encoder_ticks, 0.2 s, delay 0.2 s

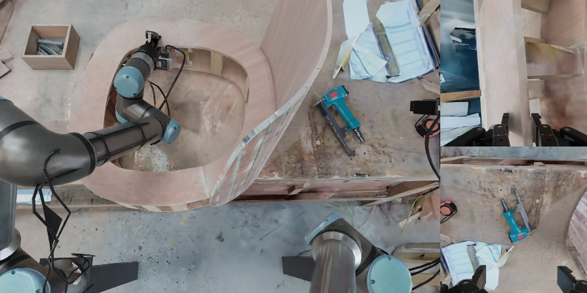R joints 44 -127 110 -95 -70 -42, 373 -512 437, 50 -1 -87, -1 100 -2, 88. L joints 54 -48 96 -197 -67 -102, 794 166 154, 87 -14 -48, -47 11 -88, 31. Camera 80 -16 999, 34 -3 -94, -3 -100 2
2552,598,3299,965,1254,1565,88,2663,1507,3138,-190,1291,890,31

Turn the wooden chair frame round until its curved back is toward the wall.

2552,598,3299,965,1254,1565,88,2659,1470,3198,-211,1327,865,0
